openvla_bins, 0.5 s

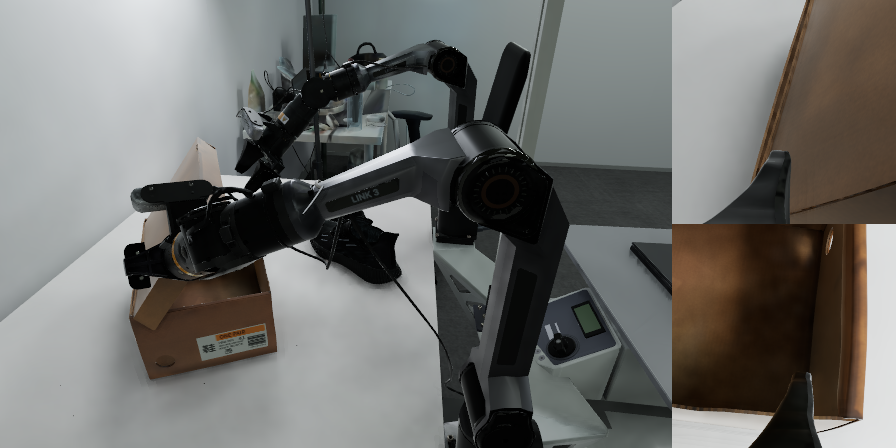R -187 -99 916, -66 72 21, -40 -57 72, 73. L -218 52 609, -47 18 86, 86 -13 50, 87. Camera 552, 0 -88 -48

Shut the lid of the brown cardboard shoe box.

166 110 133 128 128 128 255 147 150 138 106 135 123 252
